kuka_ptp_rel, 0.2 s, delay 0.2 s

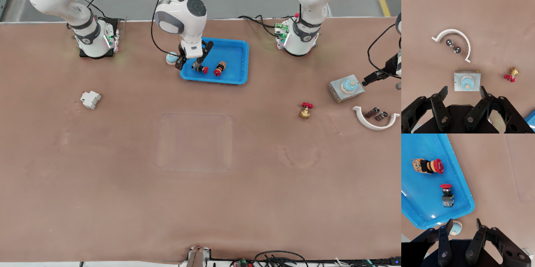R joints 40 17 30 -124 -10 126 16, 174 -63 103, -9 -22 -97, 88 -47 2, 61. L joints 25 -14 7 -151 4 132 9, 319 737 164, -11 -4 -99, 36 -93 0, 83. Camera 864 33 1039, -34 -1 -94, 0 100 -2

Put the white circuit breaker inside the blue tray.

R: PTP_REL {A1 -3.07, A2 -5.70, A3 -1.77, A4 -5.86, A5 1.51, A6 -0.13, A7 -6.88}
R: GRIP(67.4)
L: PTP_REL {A1 0.00, A2 0.01, A3 0.01, A4 -0.07, A5 0.03, A6 -0.02, A7 0.02}
L: GRIP(83.8)
